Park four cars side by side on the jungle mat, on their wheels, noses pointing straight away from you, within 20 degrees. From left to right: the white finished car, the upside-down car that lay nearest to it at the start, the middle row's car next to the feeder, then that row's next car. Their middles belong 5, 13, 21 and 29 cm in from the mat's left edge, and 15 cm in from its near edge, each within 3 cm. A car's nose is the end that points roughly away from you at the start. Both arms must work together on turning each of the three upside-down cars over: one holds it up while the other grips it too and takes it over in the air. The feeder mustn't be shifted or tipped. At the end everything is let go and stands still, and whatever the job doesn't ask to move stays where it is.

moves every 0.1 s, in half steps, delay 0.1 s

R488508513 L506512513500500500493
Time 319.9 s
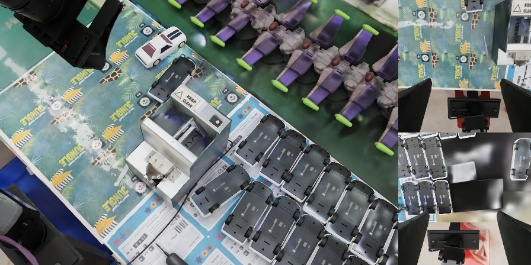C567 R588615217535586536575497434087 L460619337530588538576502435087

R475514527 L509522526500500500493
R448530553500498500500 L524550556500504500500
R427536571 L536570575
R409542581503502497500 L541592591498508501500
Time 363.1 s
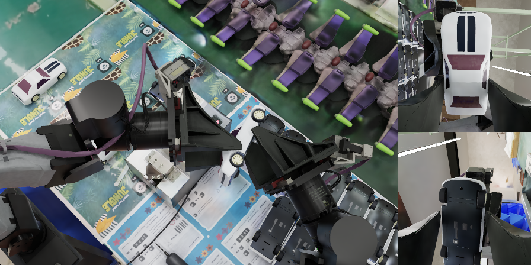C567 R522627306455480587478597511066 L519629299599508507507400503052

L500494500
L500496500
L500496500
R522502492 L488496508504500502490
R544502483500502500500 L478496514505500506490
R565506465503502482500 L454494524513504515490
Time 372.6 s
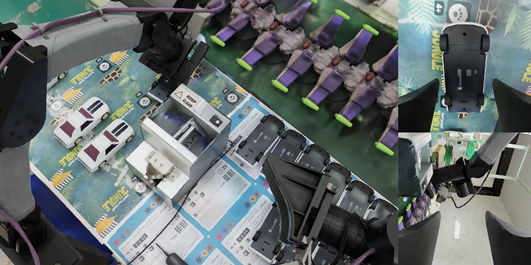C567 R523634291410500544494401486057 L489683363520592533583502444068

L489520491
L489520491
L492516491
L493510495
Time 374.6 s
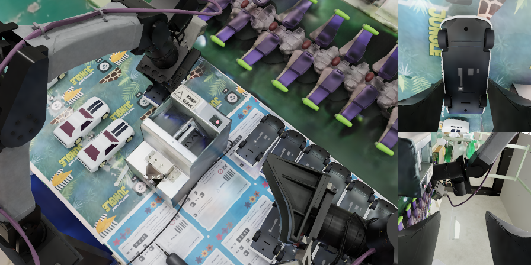C567 R523634291410500544494401486057 L484684358513596525582504443052

L503292503521542485490
L510296475523560480490
L513314454523572480490
L516350433518580484490
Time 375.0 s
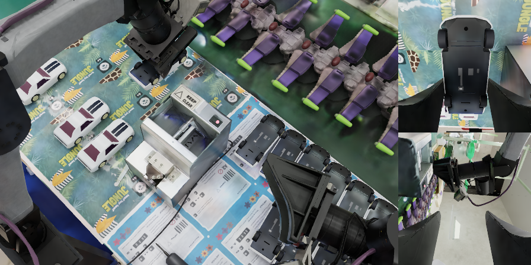C567 R523634291410500544494401486057 L482660355517596524570505429052

L524378421517586486490
L526400414515588487490
L524410411515588487490
R482500507 L524418408515588484490
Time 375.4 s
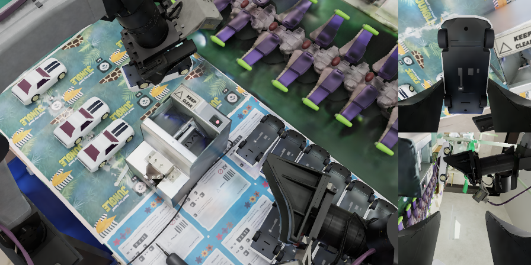C567 R523634291410500544494401486057 L484647342526595517537507407052

R465502514 L523428407515586484490
R441502527 L520442401512586487490
R420502539 L516458396509586489490
R429500540 L516470402508578491490
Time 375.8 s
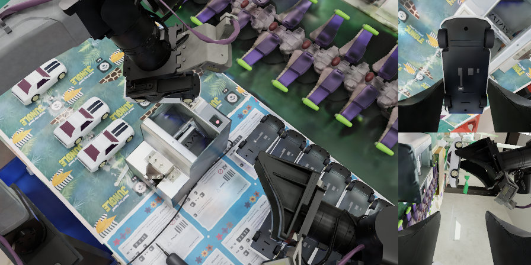C567 R518635293410500543494401487057 L488639326534594509496511401052

R449496536 L514474409506572492490
R474496525 L507476428505556490490
R486494517 L506476445502544490490
R491494511 L500478466502528490490
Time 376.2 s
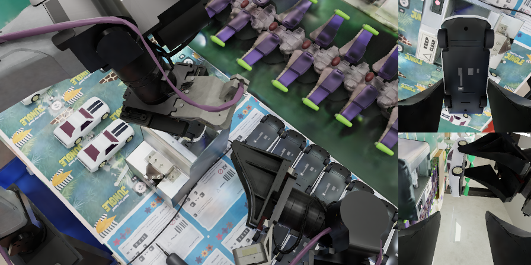C567 R511636297410500544493401487057 L490638313535594500463513408052

R491494508 L498478476499518490490
R490494506 L497478481499510490490
R490494506 L496478483499508490490
R491496505 L496478483499508490490
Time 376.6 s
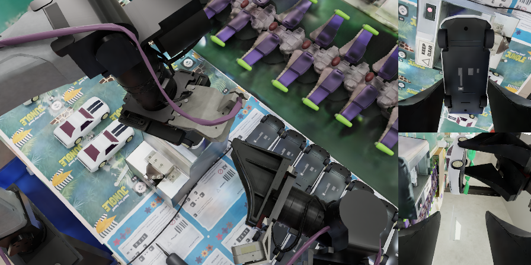C567 R511635297411500545493401486057 L490638312534594498457514411052

R494498502 L496478483499508490490
L498480486498506491490
L499488490496504495490
L502496496
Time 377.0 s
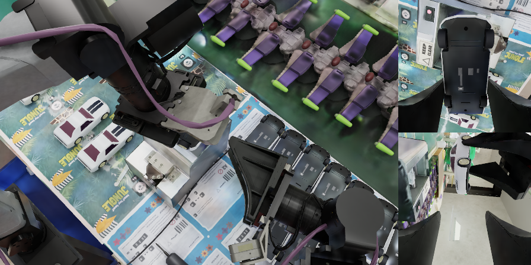C567 R510635298410500545493401486057 L489636310538593497455515412052

L503498500
L503498503
L503498503
L503498503
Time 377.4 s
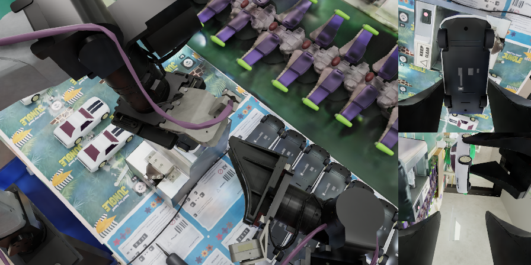C567 R510635298410500545493401486057 L490635309538592495454515412052

L503498503
L503498503
L503498503
L503498503
L501500504
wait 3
R484500506
R471500512
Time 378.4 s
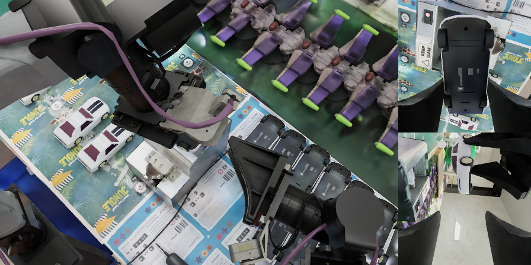C567 R510635298410500544493401486057 L490635309539592496454515412052

R456500519
R451502523
R459502522
R466500522
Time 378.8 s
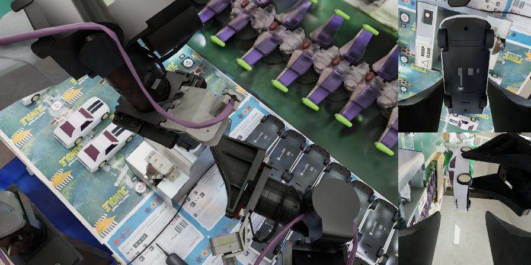C567 R502635300409500542493401486057 L490635309538592495454515412052

R476500518
R482500516500504497500
R486502512
R489498512
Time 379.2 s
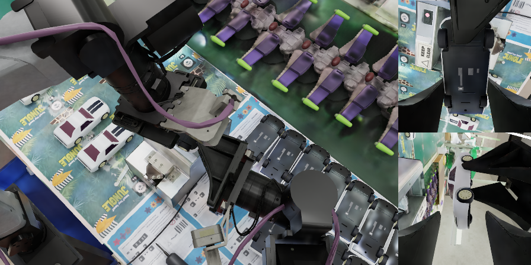C567 R496635302410501543493401488057 L490635309538592495454515412052

R494498508
R500500506
hold
hold
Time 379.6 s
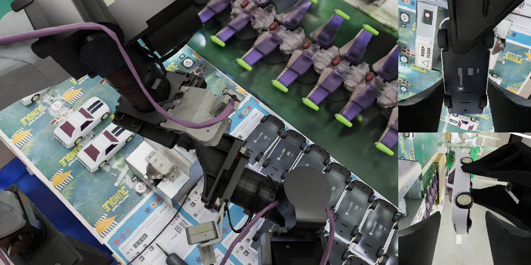C567 R495635303410501544493401488057 L490635309538592495454515412052

hold
R501500502504502499460
R501500502502502499460
R501500502502502499468
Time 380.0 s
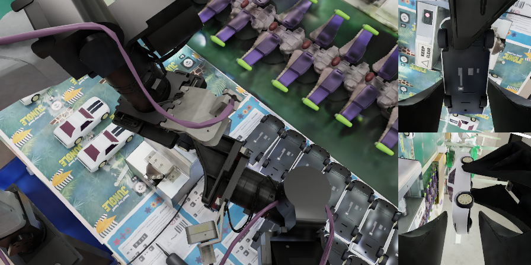C567 R495635304410501544492401488031 L490635309538592496454515412052

R502496499503500500486
R500496500503500500486
R500496500503500500486
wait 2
L500500500500500500536
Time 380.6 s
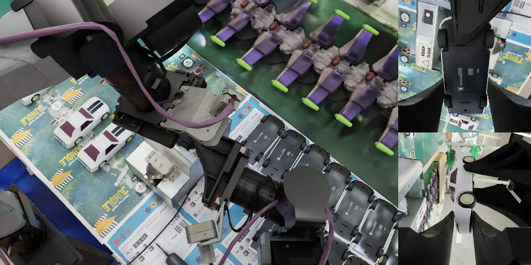C567 R495635304410501544492401488022 L490635309538592496454515412052

L502500499500500500536
L502500499500500500525
hold
hold
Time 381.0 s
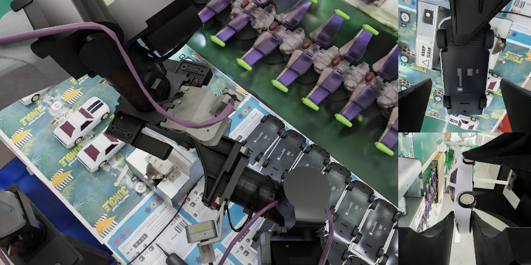C567 R495635304410501544492401487022 L490635309538592496454515412086

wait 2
L494494502499500496500
L485488505497500490500
R500500497485500507490 L476474502493502482500
R500500497471500515490 L468462496490504477500
R504500499441502530490 L468462488492508475500
R507498499417502542490 L476466481492510478500
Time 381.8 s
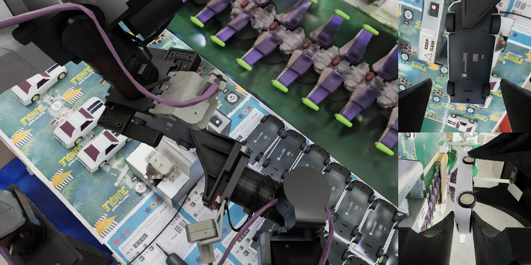C567 R495636304410501544496400494022 L487632312545589494458515411086

R507490499391502557490 L486482481493510485500
R504474499376504567490 L491494484493508492500
R500472494364504575490 L494498487496506495500
R502474493358504577490 L492498488497504497500
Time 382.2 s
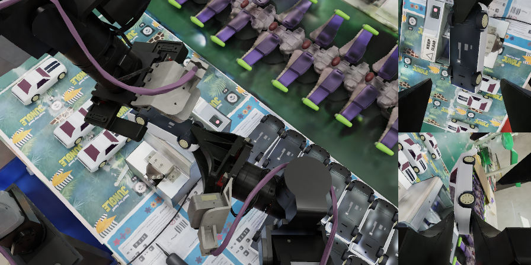C567 R495637304411502545521413545022 L486629311550586491457516411086

R505478490354504578490 L492498488
R508486491351504581490 L491498489
R508502491345502581490 L492500491
R505510490341500582490 L493500492
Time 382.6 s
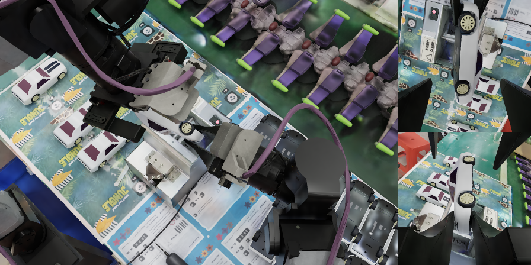C567 R494631304412500548546473584022 L485628310551585490456516411086

R504504489342500583490 L496502495
R502496487342500583490
R505488488349500580490
R505484490358500575490
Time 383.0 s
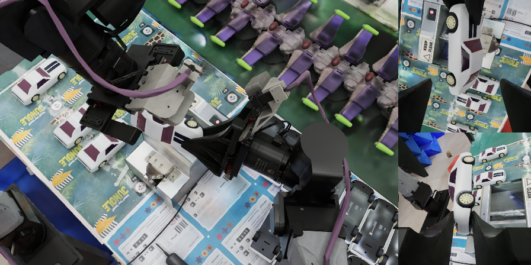C567 R495632306413502549542555572022 L485628310551585489456515412086

R508482493385500562490
R509482495407500551490
R510482497432500537490
R511486498448500529490
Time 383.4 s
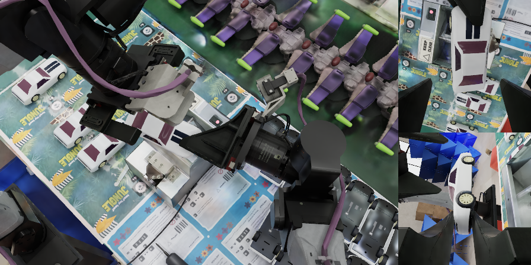C567 R495632306413503549520594529022 L485628310551585489456515412086

R513490500468498517490
R511496501479498510490
R513500502488498505490
R513498502493500504490
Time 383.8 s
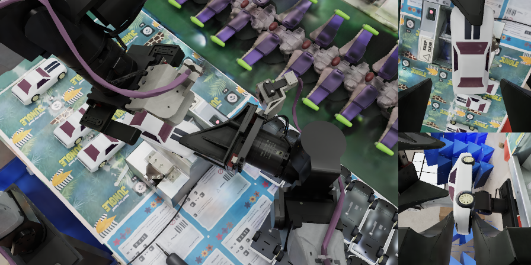C567 R495631306413503549512598515022 L485628310551585489456515412086

R513496502495500504490
R513496502
R511498501
R506498500
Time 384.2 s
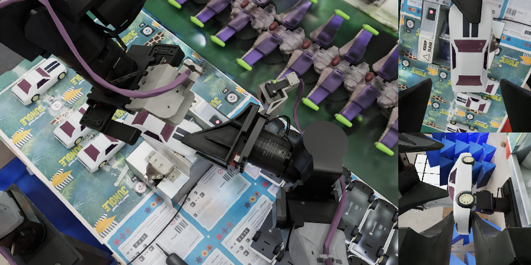C567 R496631307413503549510599512022 L485628310551585489456515412086

hold
hold
hold
hold
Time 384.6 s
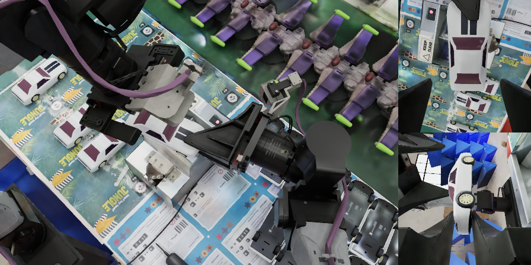C567 R497631307413503549510599512022 L485628310551585489456515412086

hold
L513508491497502497487
L528516484495502494487
L540520479494504490493
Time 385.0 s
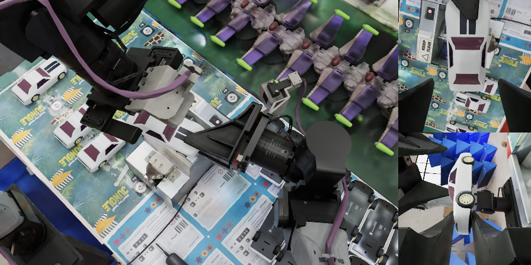C567 R497631307413503549510599512022 L485629309551585489456515412078

L543522473490504488500
L534522476491502492500
L526522481492502494500
L517518486495502497500
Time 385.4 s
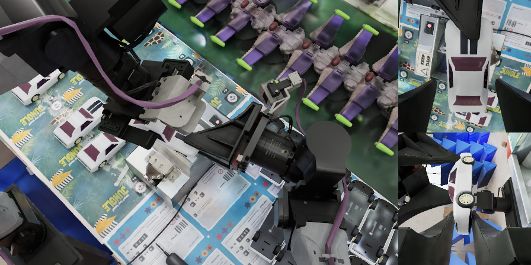C567 R497631307413503549510599512022 L490634308554583486455514412074

L512516490
L513506491
L513500491
L512496492
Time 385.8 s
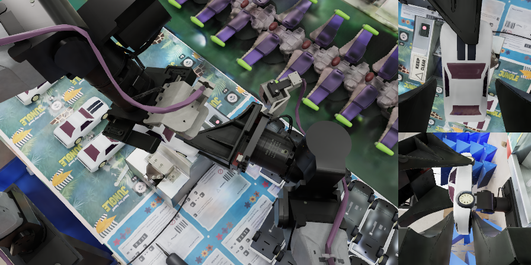C567 R497631307413503549510599512022 L490637307554583485456513411074

L512496492
L512496492
L509498492
L505498496
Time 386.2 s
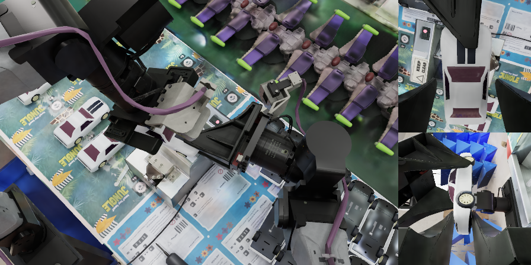C567 R497631307413503549510599512022 L491636306555582484455513412074

hold
hold
hold
L501500502502500499462
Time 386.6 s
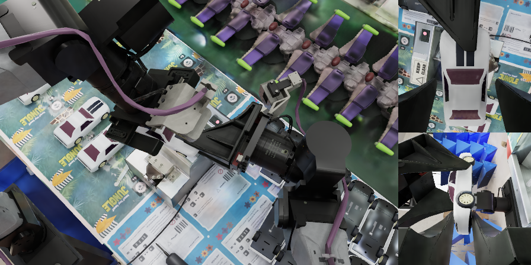C567 R497631307413503549510599512022 L492636306555582484455513412074

L501500502502500499462
L500500500500500500480
L500500500500500500485
L500500500500500500485
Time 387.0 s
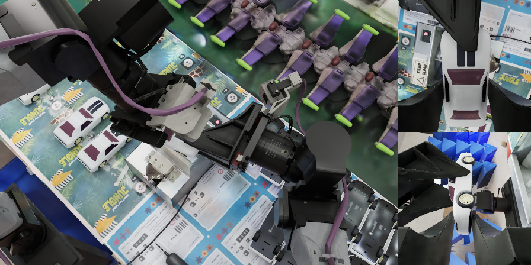C567 R497631307413503549510599512022 L492636306556581484455514412052

L500500500500500500485
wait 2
R500500500499500498527
R500500500499500498527
R500500500500500500520
hold
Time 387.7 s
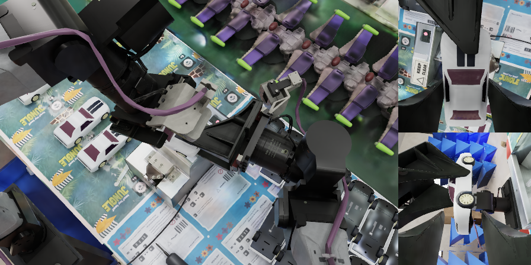C567 R497631307413503549510599512048 L492636306556581484455514412052

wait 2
R515498493 L485500510500490500490
R528496484 L470498523498482501490
R561494466 L437496546496466501490
R589490447 L413494567496450501490
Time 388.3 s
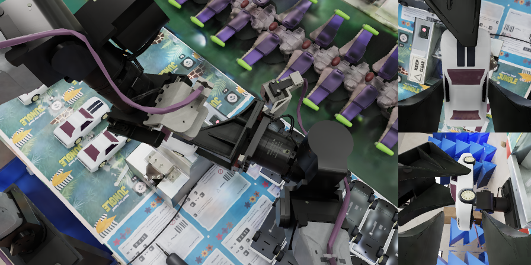C567 R498631306413503549510599512048 L490636308556581486459513410052

R598480436500498500539 L391498576493440504490
R592466432504496499539 L384500576491436505490
R564464437506492498522 L378504579490434506490
R542474445504492499500 L378510579490434506490
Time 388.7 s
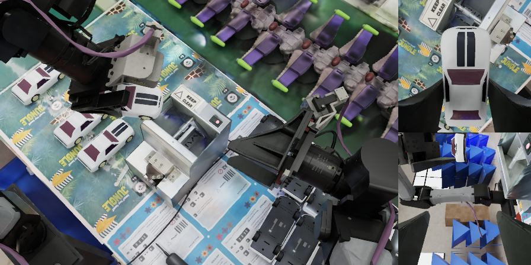C567 R515631301414503551510599510086 L472635322557582503492510401052

R519484457503492500500 L378514576491434505490
R507490468500494500500 L377518574490434506490
R501488473 L377528572490434506490
R502488477 L377540574489432509490
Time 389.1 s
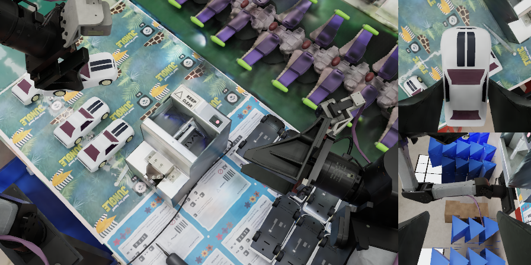C567 R519630298413503550510599511087 L452637336552583521529506405052

R500486479 L383574569487434509490
R501486480 L388600560484436509490
R501488483 L409630536482446507490
R502492490 L429646519484456506490
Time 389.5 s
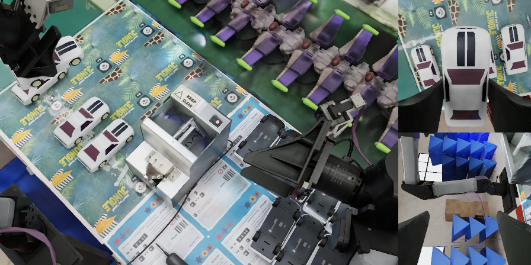C567 R518628296413503549510599511087 L435647349541584536560505420052

R502500496 L449648505484466506490
R502504499 L459640501484472506490
L469618501487482506490
L475602498488486505490
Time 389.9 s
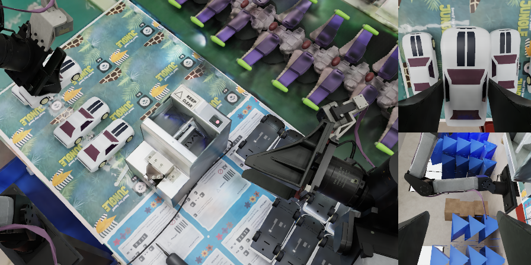C567 R519628295413503548510599512087 L428669352535585539571503430052

L483580499491492505490
L486568499491494505490
L487556498491496505490
L486550499493496504490
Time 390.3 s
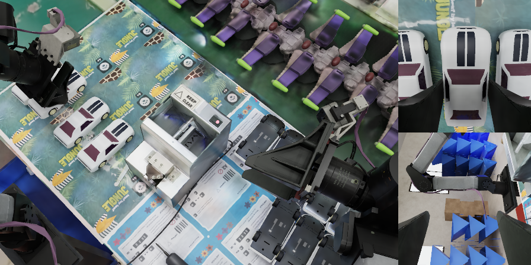C567 R519628295413503548510599512087 L427681352534586539573502432052

L486540499493496504490
L487536498493496504490
L487528498494496505490
L487522498494496505490
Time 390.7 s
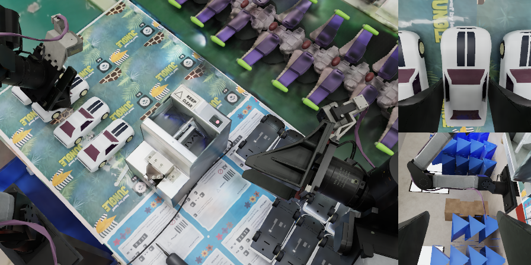C567 R519628295413503548510599512087 L427685352534586538573502432052

L486518496494496505490
L485518497495496504490
L485516497495496504490
L487516498494496505490
L489514499495496504490
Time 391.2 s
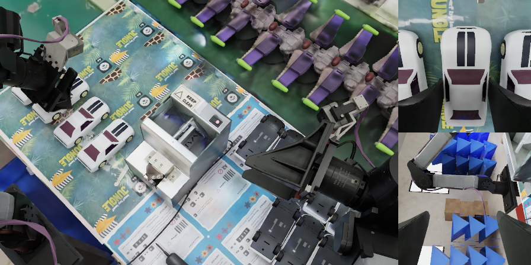C567 R519628295413503548510599512087 L427686352533587537573501432052

L490508501
L493502501
hold
hold
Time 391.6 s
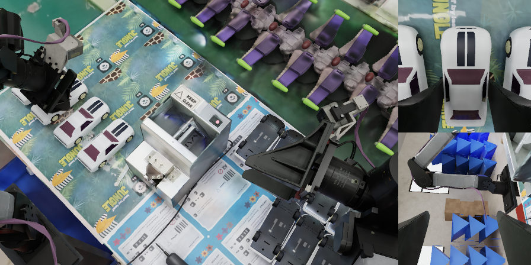C567 R519628295413503548510599512087 L426688352531588536574502433052

hold
hold
L500500500500500500517
L500500500500500500517
L500500500500500500513
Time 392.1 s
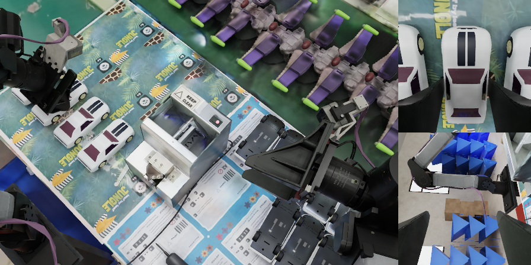C567 R519628295413503548510599512087 L426688352531588537574502433067

hold
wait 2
L501482502
L501466504
L502426514
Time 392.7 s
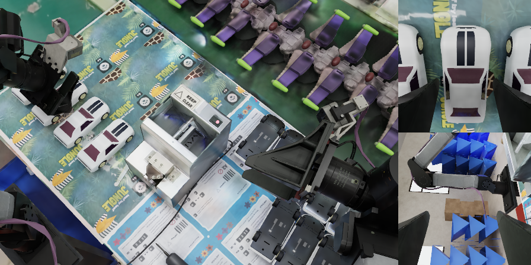C567 R519628295413503548510599512087 L426688351531588535574500433068

L500386534508500501500
L501366547514500501500
L501364544517500501500
L502388536514502501519
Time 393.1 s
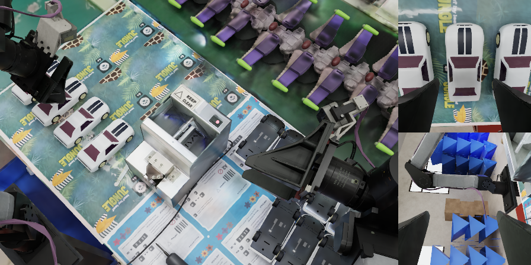C567 R519628295413503548510599512087 L426675352531590532575497433068

L504410526511502501519
L503440519511502501511
L503460513510502502500
L504472507508502501500
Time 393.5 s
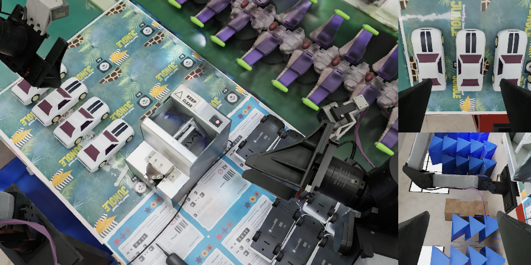C567 R519628295413503548510599512087 L426665356531589534575499433086

L501472507508500501500
L501472507508500501500
L504472507508502501500
L502474506507502502500
L501480504
L501490502
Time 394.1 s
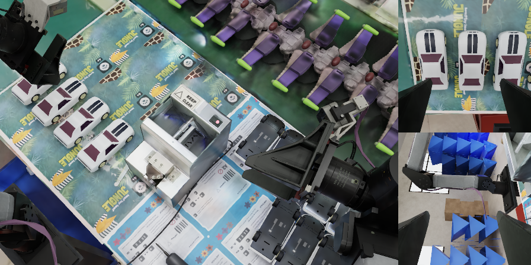C567 R519628295413503548510599512087 L425663357531588536575501434086

hold
hold
hold
hold
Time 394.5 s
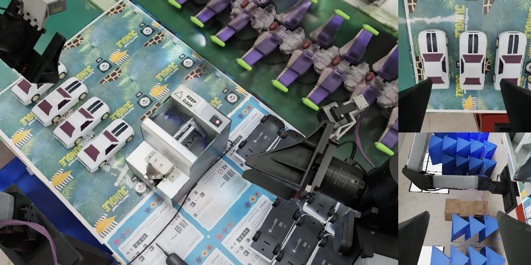C567 R519628295413503548510599512087 L425662357531588537575502433086

hold
hold
hold
hold
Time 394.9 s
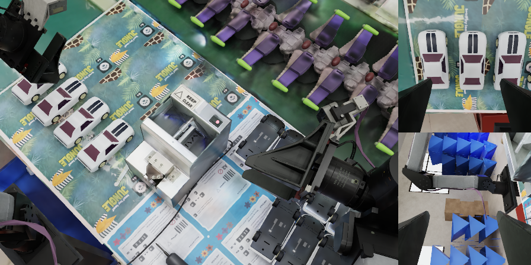C567 R519628295413503548510599512087 L426662357531588537574502433086

hold
hold
hold
hold
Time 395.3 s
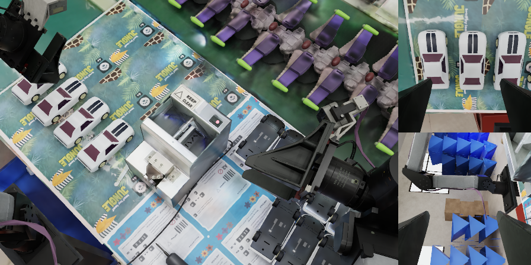C567 R519628295413503548510599512087 L426662357531588537574502433086

hold
hold
hold
hold
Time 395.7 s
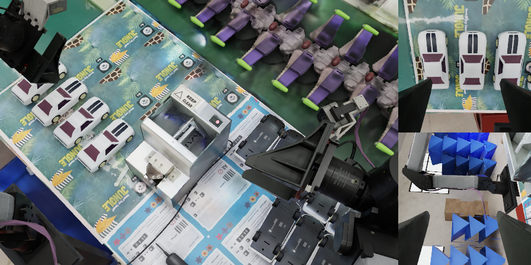C567 R519628295413503548510599512087 L426662357531588537574502433086

done
